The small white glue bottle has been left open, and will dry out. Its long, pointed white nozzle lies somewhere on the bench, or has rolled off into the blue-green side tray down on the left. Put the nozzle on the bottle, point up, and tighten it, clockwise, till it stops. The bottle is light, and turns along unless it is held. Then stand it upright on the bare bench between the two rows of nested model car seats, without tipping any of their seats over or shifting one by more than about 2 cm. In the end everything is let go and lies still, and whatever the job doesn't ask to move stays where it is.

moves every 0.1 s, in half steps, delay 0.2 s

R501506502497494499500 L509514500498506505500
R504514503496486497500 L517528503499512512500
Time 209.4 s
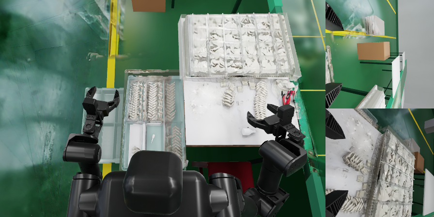C572 R608733327471558576594500535094e604744225 L439732352514525596599500485095e425764232

R509528505492474497500 L533556500496524524494
R512538507489464496500 L545580497494532534494
R519548507487458495494 L555602490493540545490e366444473
R518556505487452495494e547446498 L564614485493548552493e362428494
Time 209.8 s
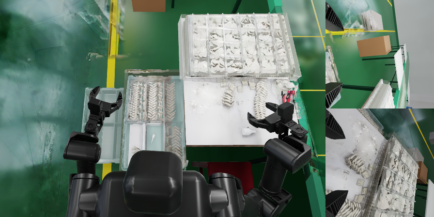C572 R609737328459562567585499553094e607740225 L445740352524528593594516470092e412759229

R521558501489452496492e548442499 L560616478495550555491
R524558495491456495494 L560614472497552555494
R522556490494458496494 L556606469501552553492
R522550490496460497500e533452522 L550602470501552553494
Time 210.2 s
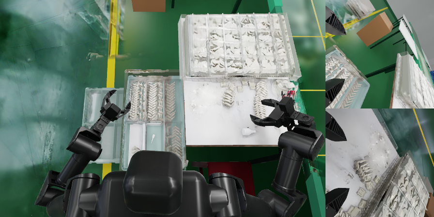C572 R612748328441568544560500580087e615731226 L458762348542543580565548441082e390746230

R522546485499462498495e532448520 L548600466502554552492
R527548476500464496500 L544594466504554551494
R527544468503466496495 L542594463503554549492
R526536466507468497500 L540588463505554548494
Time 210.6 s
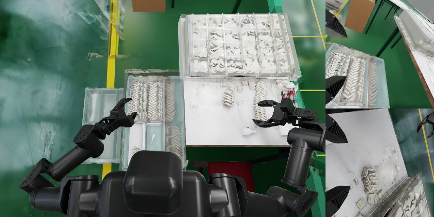C572 R616757325433569525534498594081e620723231 L468782342550559563515566426073e381736240

R528530456510470498495e512474512 L535588461505554548492
R528526447510470498500e514470507 L535586461506556546494
R532526441508474494495 L532584461508556545492
R525520446508478498500 L530582461506556546494
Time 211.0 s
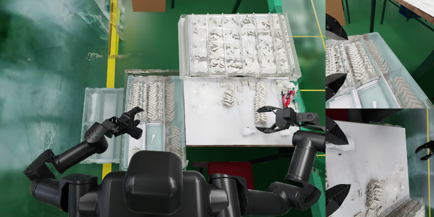C572 R621762316430570514509490599076e622719234 L476800333549575546462565434065e383736250

R520510458505484497500e515460504 L530580460506556546492
R517512466500490496500 L527578463507556543495
R508510479499494498500 L525578459507558543493
R503504492e507476506 L523574460508558545495
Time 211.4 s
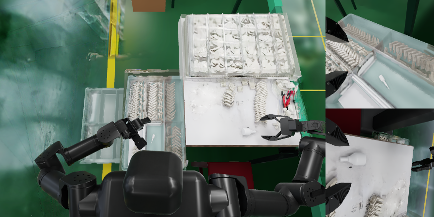C572 R625764307429570509496484599073e624713235 L482817325537587532420548463057e390739260

Re510470506 L523570460507558543493
R502506495 L523570460507560543495
R500508496 L518560467507552539494
L515550471506544532495
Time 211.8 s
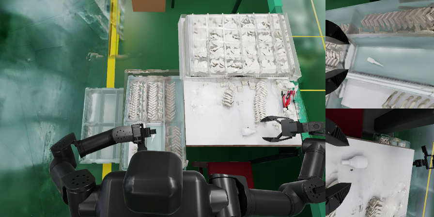C572 R625765306429570508495484599073e626710236 L486832316520595524402519505050e402741270

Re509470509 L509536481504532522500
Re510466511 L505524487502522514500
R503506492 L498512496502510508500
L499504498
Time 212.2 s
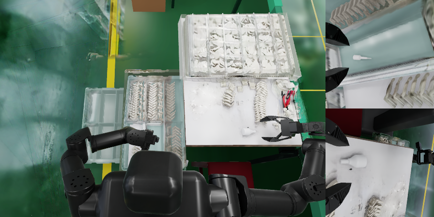C572 R625765306430571508495485599073e626708236 L489840311509597524404502530045e411743276

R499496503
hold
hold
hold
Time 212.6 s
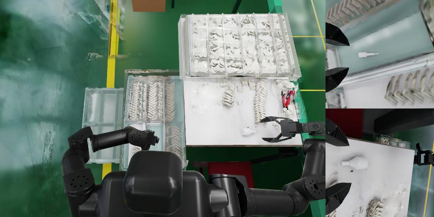C572 R625765306429570508495484599073e626707237 L489840311508597524405501531045e412743277

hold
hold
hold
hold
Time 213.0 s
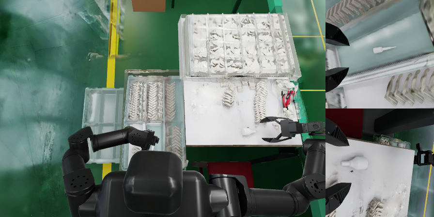C572 R625765306429570508495484599073e627706237 L489840311508597524405500531045e412743277

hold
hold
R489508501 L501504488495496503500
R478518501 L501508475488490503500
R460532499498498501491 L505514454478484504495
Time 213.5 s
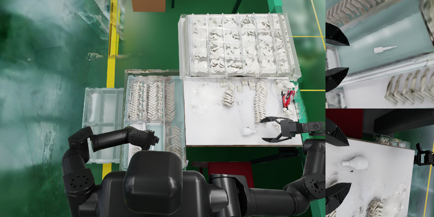C572 R624766306429570508496484599073e627706236 L488841310507597523404500530045e413743276

R445540500498498501491 L502522437468478506495
R451536499500498500484e503484496 L504532447474482506494
R462530498500498500489e502492499 L502538462480486505500
R476522496498498501493 L500544476488492503500
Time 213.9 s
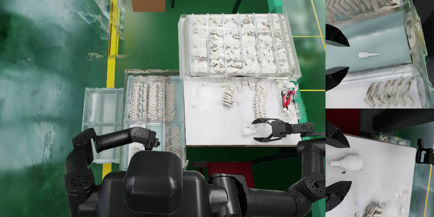C572 R615772307429570509496484599063e627704235 L489845300501600505402500517040e417746276

R485512496 L498548492
R494504501500500500460 L497538495
R496500502500500500460 L497528495
R497500499500500500460 L501514497
